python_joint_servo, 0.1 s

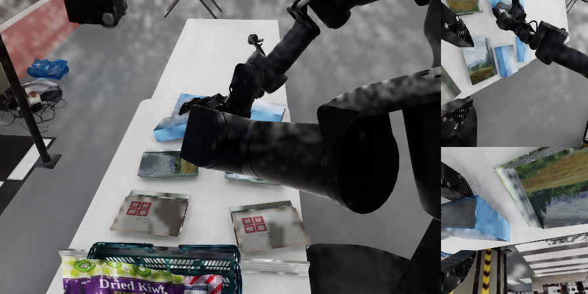R joints 130 -132 -90 -76 -16 32 -21, 587 -381 63, 83 -14 -54, 51 -21 84, 72. L joints 85 140 62 -94 57 -6 -51, 378 -11 280, -34 -73 -60, -91 42 1, 81. Camera 443 616 764, 2 -78 -63, -100 -3 0
right.servo_j([2.261, -2.307, -1.571, -1.320, -0.286, 0.558, -0.368])
right.gripper.move(0.072)
left.servo_j([1.477, 2.438, 1.079, -1.634, 0.989, -0.098, -0.883])
left.gripper.move(0.081)

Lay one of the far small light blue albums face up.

right.servo_j([2.272, -2.353, -1.561, -1.221, -0.278, 0.505, -0.344])
right.gripper.move(0.084)
